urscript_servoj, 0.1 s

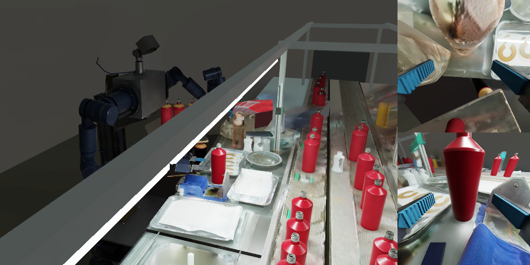R joints 82 -93 47 97 -54 -19 -133, 417 -124 110, 87 47 -17, 47 -88 0, 91. L joints -128 -62 122 -133 -47 129 -62, 399 433 192, 27 1 -96, 6 -100 1, 92. Camera 950 -1677 881, -32 88 -34, 94 34 0
servoj([1.4246, -1.6237, 0.8254, 1.7012, -0.9369, -0.3267, -2.3275]) # right
rq_move(2) # right
servoj([-2.2299, -1.0737, 2.1296, -2.3264, -0.8210, 2.2477, -1.0794]) # left
rq_move(1) # left

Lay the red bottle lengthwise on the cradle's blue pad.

servoj([1.4621, -1.6438, 0.8243, 1.6629, -0.9266, -0.3377, -2.3271]) # right
servoj([-2.2390, -1.0331, 2.1588, -2.3257, -0.8466, 2.2033, -1.1055]) # left
